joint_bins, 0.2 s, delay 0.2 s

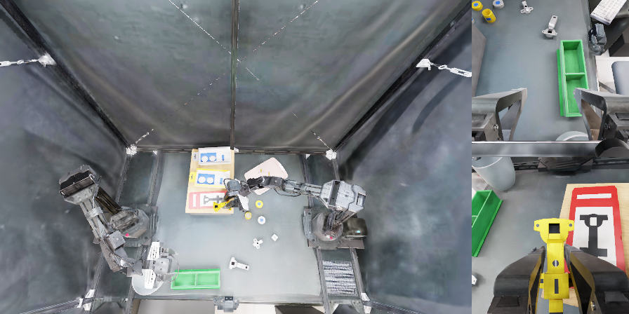R joints -23 9 22 78 39 -89, 72 35 165, -33 80 -51, 94 25 -22, 18. L joints -56 -24 44 39 56 -75, -173 222 179, 1 -60 -80, -100 0 -1, 62. Camera -164 1 1135, 44 -2 -90, 1 -100 3

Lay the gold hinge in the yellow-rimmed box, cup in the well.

126 135 102 94 138 161 0 128 128 128 128 128 128 253
